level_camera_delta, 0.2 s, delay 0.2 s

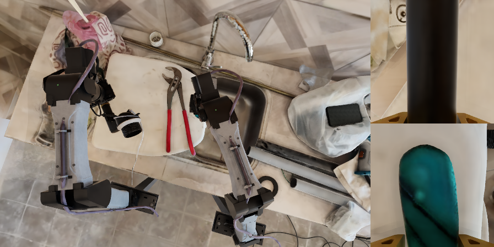R 56 710 164, -9 95 29, 99 12 -9, 30. L -288 647 179, -20 96 18, 90 10 43, 27. Camera 858, 0 99 13, 100 0 0

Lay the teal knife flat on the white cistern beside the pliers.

R500498500500500500515 L500500500500500500473
